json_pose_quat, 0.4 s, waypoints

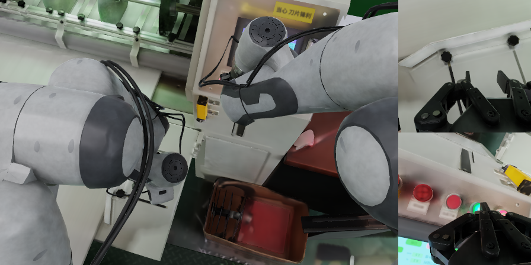R 607 -129 330, 28 1 -96, -5 100 0, 0. L 405 190 130, 25 38 -89, 83 -56 0, 50. Camera 110 16 1098, 41 -2 -91, -5 -100 0
{"right": {"position": [0.607, -0.129, 0.330], "rotation": [0.140, -0.026, 0.990, 0.004], "gripper": 0.000}, "left": {"position": [0.405, 0.190, 0.130], "rotation": [0.112, -0.859, -0.457, -0.204], "gripper": 0.050}}

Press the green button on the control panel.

{"right": {"position": [0.606, -0.129, 0.332], "rotation": [0.141, -0.026, 0.990, 0.004]}, "left": {"gripper": 0.049}}
